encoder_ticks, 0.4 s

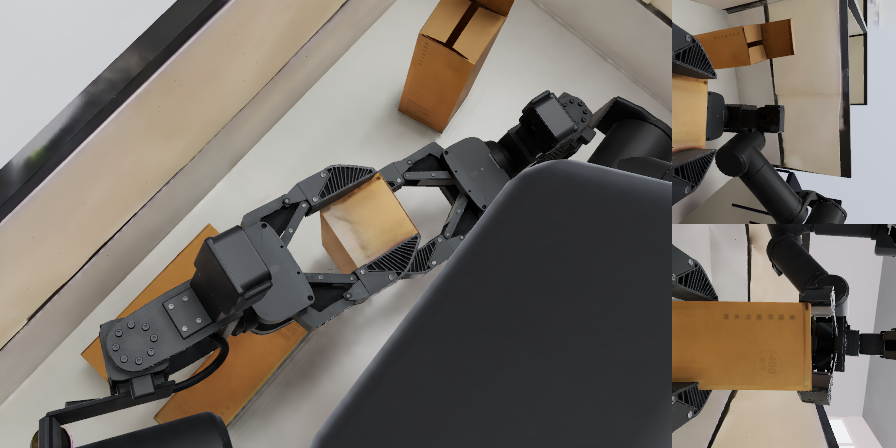R joints 34 -22 5 -98 -27 -37 73, 204 -78 169, 23 96 15, 97 -24 2, 66. L joints 2 24 -30 -142 -1 40 -73, 199 -96 266, -23 -92 -31, -97 24 1, 65. Camera 148 27 856, 13 -14 -98, -73 -68 0
2435,1800,2108,937,1746,1626,2874,66,2073,2326,1712,431,2034,2506,1222,65

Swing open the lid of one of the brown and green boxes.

2438,1799,2106,940,1748,1631,2871,56,2152,2289,1801,510,2142,2333,1197,59
